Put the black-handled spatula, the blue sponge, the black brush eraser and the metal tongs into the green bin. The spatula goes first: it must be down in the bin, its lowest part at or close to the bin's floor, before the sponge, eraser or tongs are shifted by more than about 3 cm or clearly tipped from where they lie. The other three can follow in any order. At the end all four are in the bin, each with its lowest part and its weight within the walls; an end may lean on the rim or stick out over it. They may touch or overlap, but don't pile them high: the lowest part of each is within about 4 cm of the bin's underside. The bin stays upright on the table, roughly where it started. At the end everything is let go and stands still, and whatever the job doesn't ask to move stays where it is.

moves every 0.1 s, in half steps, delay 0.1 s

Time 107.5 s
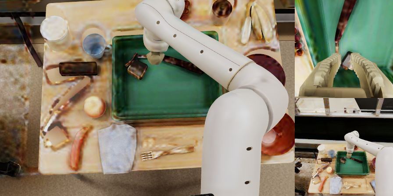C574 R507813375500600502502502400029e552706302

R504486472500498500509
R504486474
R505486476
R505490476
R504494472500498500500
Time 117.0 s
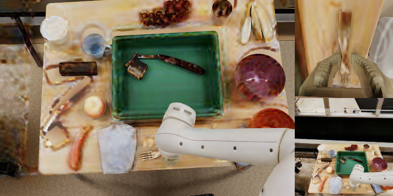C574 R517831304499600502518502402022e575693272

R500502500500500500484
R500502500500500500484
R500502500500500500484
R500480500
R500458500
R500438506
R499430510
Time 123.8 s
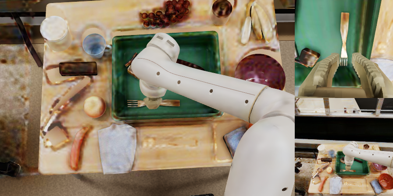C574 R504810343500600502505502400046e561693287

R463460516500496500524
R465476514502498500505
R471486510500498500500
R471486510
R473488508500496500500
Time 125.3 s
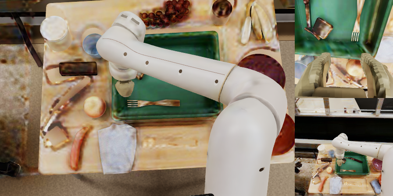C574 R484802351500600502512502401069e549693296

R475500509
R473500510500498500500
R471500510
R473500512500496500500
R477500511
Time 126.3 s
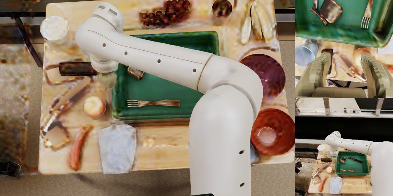C574 R471802357499600502518502402069e539696303

R475502511
R475502511500498498500
R473500510500496498500
R471500512
R475500511498498500500
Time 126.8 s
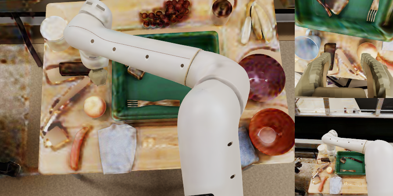C574 R464802360500600502520502402069e533698306

R475502509498496500500
R473502510
R473504510
R473504510500498500500
R477502509
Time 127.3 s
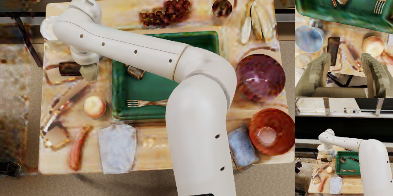C574 R458803362500600502522502402069e528700309

R477506509500496500500
R477510511
R475512511
R473512510500496500500
R477512509
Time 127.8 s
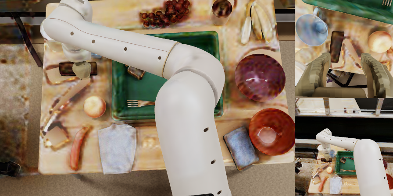C574 R452805365500600502524502403069e523703312

R482516507
R486520507e475506509
R484524507500498500500e475506511
R484522505
R484520505498496500500
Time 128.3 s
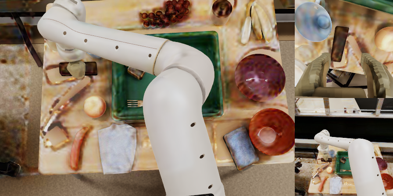C574 R448809367500600502526502403069e518705314

R490520505
R494522502
R498520500
R498518502
R498516502500498500500
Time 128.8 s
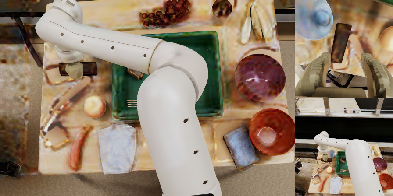C574 R446814368500600501528501404069e515709316

R496514502
R496512502
R498512502
R498510502
R500506502
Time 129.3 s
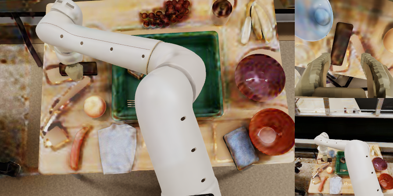C574 R445818368500600501529501404069e514711317

R500506500
R500508500
R500510500
R500512500
R500512500
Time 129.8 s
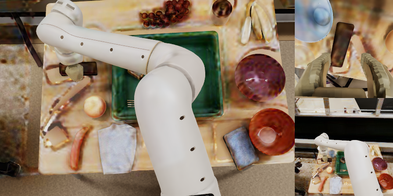C574 R445819368500600501529502404069e514711318

R500510500
R500510500
R500510500
R500510500
R500506500
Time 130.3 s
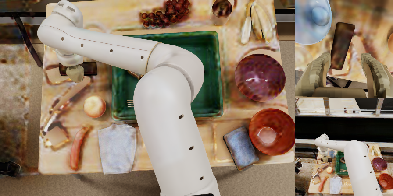C574 R445822368500600501529502404069e513713318

hold
hold
hold
R500506502
R500510504
R500512504
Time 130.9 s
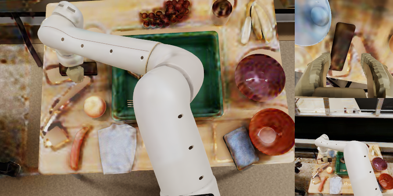C574 R445823368500600501528502404069e513713318

R500512502
R500510502
R500510502
R500508502
R500508502
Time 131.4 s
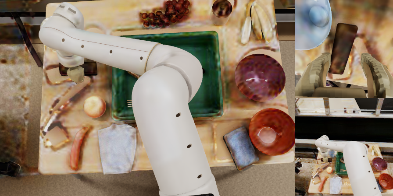C574 R445826369500600501528501404069e513715319

R500508502
R500510500
R500510500
R500510500
R500510500
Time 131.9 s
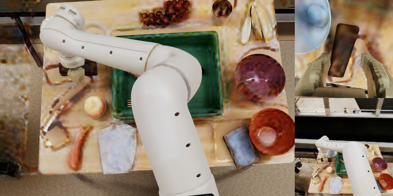C574 R445828369500600501528502404069e512716319

R500506500
R500504500500498500460
R500504502500498500460
R500504500500500500460
R500502500500500500460
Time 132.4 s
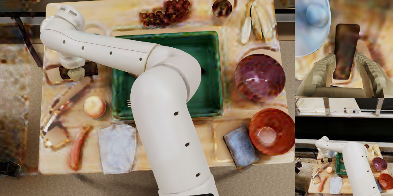C574 R445829369500600502529502404041e512717320

R500502498500500500461
R502502498500500500461
R502502498500500500461
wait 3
R502488492500508500490
R505474488500518500490
R502456492500512500490
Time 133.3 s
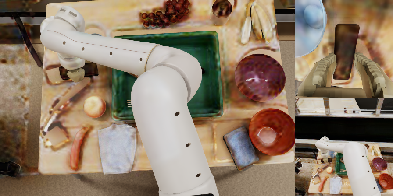C574 R445828368500600502523502403039e513715319

R502450498
R502438500
R506430500
R524432497
R543442493
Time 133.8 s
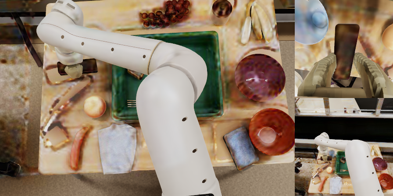C574 R447814367500600502522502402039e516709316

R545464493
R534480496
R528488494
R528486496
R526488496
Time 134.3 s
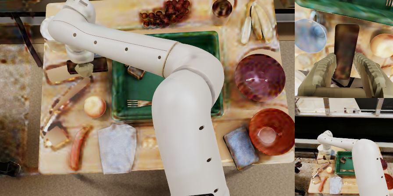C574 R455809366500600502521502402039e523704313

R526492496
R528494494
R530492494
R530492496
R526494496
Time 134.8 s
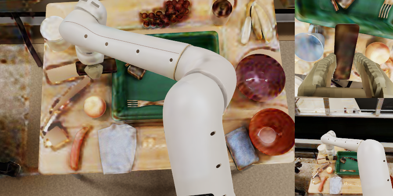C574 R462809364500600502521502402039e529702310

R526494494
R526494494
R530494496
R530496496
R526496496
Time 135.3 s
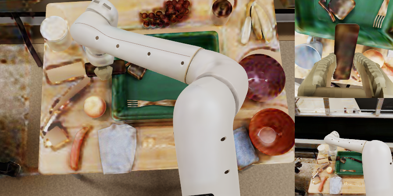C574 R469808363500600502521502402039e534700308

R526494494
R528494494
R530494494
R528496494500498500490
R526496496
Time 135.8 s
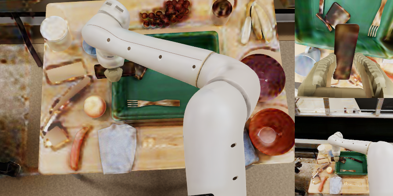C574 R476808362500600502522502402039e539699305

R526494496
R528494496
R528494494
R530496494
R526496496
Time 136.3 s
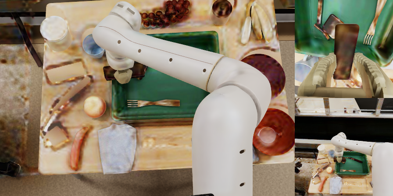C574 R483808360501600502522502403039e543698302

R526496496
R526496494
R530496494
R530496494
R526498496
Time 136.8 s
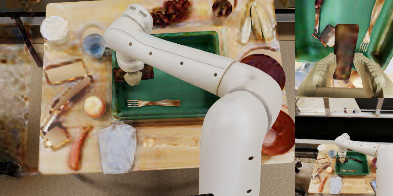C574 R490809359501600502522502403039e548697300

R524502495
R526504494
R528508494
R528508496
R526508496
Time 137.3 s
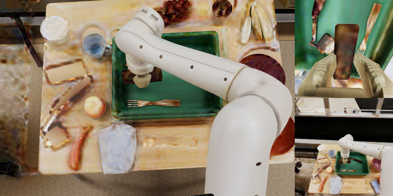C574 R496810358500600502522502403039e552697297

R524514495
R522520497
R522522497
R522522497
R520520495
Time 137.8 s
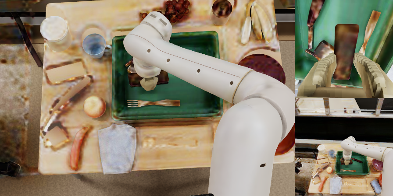C574 R501815357500600502522502403039e554698296

R514520497
R510520499
R508520498
R508518498
R508516498
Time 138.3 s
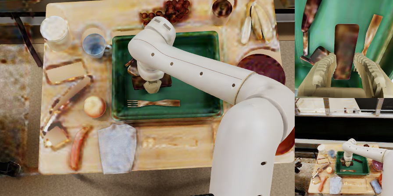C574 R503820357500600502522502403039e556701297

R508514498
R506512500
R506510500
R504508500
R504508500
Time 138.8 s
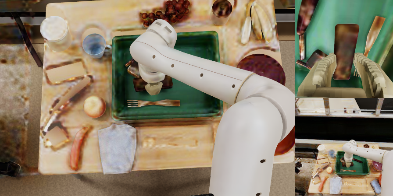C574 R504823356500600502523502403039e556703298

R504508500
R502508500
R502508500
R502510500
R502510500
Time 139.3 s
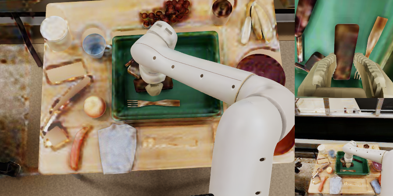C574 R505826356500600502522502403039e556704298

R500508500
R500508500
R500508500
R500506500500498500517
R498504500500498500517
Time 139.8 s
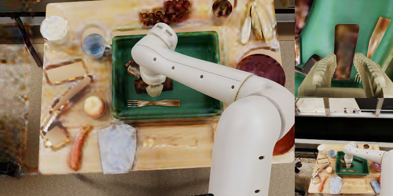C574 R505828356500600502522502403039e556705299

R498502500500500500515
hold
hold
hold
R500476500
R502454500
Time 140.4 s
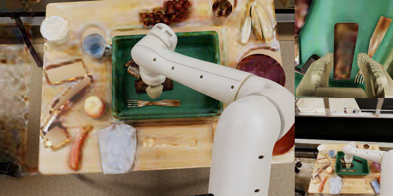C574 R505827356500600501522501403055e557704298

R508434496
R515428491
R529434482502498500460
R538442474502496500460
R538464474500498500469
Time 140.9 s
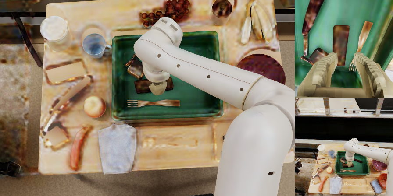C574 R510813352500600502524502403021e559696291

R529480480500500500488
R525488481
R525488483500498502500
R523488483
R523492483
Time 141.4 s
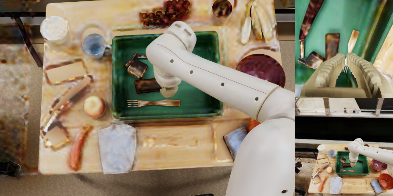C574 R516810348500600502525502403010e564692285

R523494483500498500500
R523496481
R523496481
R523496483
R523496483500498500500
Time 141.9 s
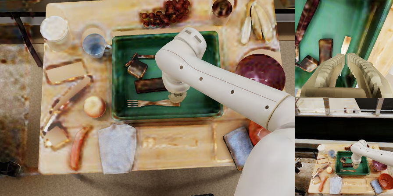C574 R521809344500600502526501404010e567691280

R523496481
R523496481
R525496481500498502500
R523496483
R523496483502498500500
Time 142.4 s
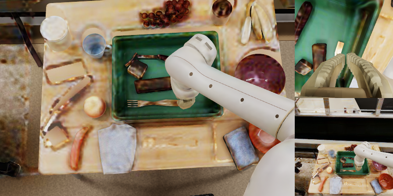C574 R527809340500600501528501404010e571689275

R523496481
R525496481
R525496481500498500500
R523496483
R523496483
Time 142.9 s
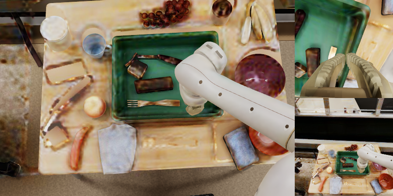C574 R533809335500600502530502405010e574688270

R523496483500498500500
R525496481
R523496481
R523496481500498502500
R523498483
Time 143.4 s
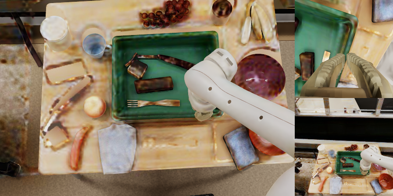C574 R539809330500600502532502405010e577686264

R525498483
R523496481500498500500
R525496481
R523496481
R523496481500498500500
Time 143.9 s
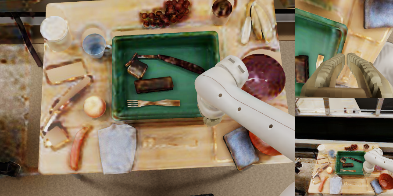C574 R545809326500600501533501406010e579685260

R523496481
R523498483
R523498481502498500500
R523496481
R525496483
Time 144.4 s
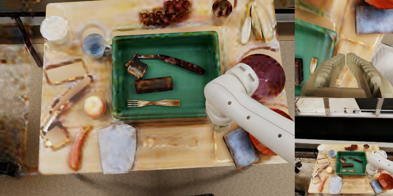C574 R550809322500600502535502406010e581684255

R525496483500498500500
R525498481
R525498479
R525498481500498500500
R527498482
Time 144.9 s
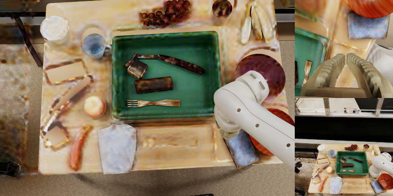C574 R556809318500600502537502407010e583683249

R527500482
R527502480
R527502480500500502500
R525500481
R525504481500500500500
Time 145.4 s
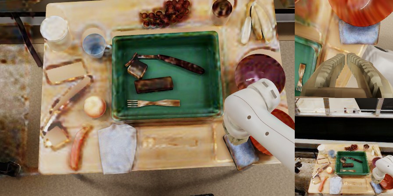C574 R562810313500600502538502408010e584683245

R523510481
R525512481500498500500
R525512481
R525512483
R515506489
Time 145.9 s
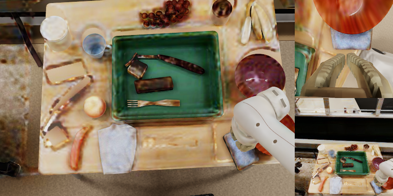C574 R567812309499600502539502408010e586683241

R511510491
R508516493500498500500
R511518491
R510516493
R510514493
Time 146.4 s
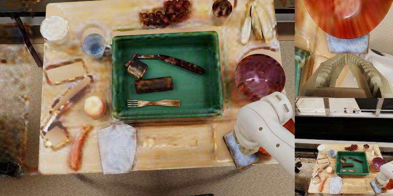C574 R569815308499600502540502408010e587685240

R508514493
R508512494
R506510494
R506508494
R506508496
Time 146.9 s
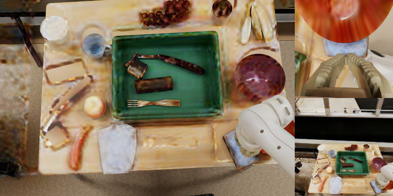C574 R571818307499600502540502408010e589686241

R504510496
R502510498500498500500
R502510498
R502510498
R500510500
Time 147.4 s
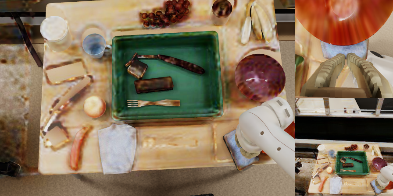C574 R571821306499600502541502409010e589688241

R500510500
R500510500
R500510500
R500508500
hold
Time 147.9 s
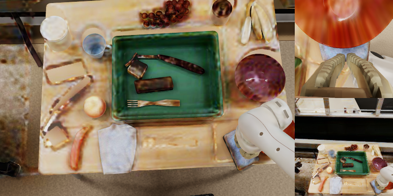C574 R572824306499600502541502409010e590689243

hold
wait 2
R500512500
R500522500
R498528498
R500524498
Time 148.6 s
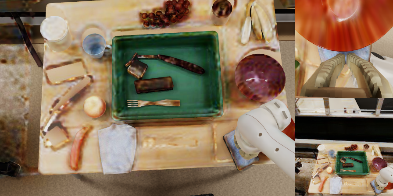C574 R572826306500600502541502409010e590690244

R500520498
R494512498
R486504497
R476502495
R466502492
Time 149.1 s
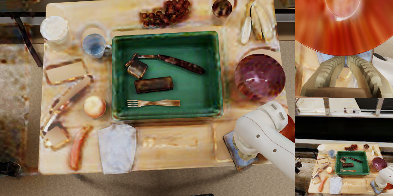C574 R571829306500600502540502408010e591692245

R470502494
R470502494
R468502492
R466502492
R472502494
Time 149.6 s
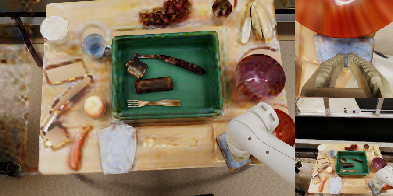C574 R565829305500600502540502408010e590691247

R474502494
R474502494
R472502494
R474502494
R480502495
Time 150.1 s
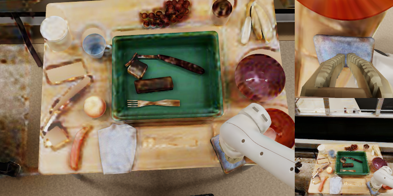C574 R561829304500600502540502408010e589691247

R486484497
R490468497
R498474500500462500500
R502488500500428500500
R500496500500416500500
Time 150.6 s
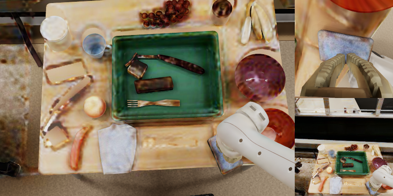C574 R559826303499600502557502418010e588688247

R498496502500416500500
R498498500500416500500
R498498502502416500500
R496498502502416500500
R496496502500416500500
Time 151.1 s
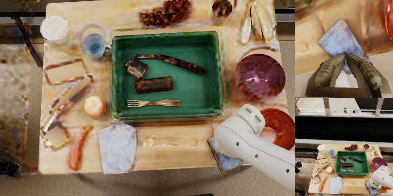C574 R560826303498600501599502483010e587687247

R498494502500436500540
R502490502502456500540
R504488500500462500540
R504488500500464498540
R504492500500480498537
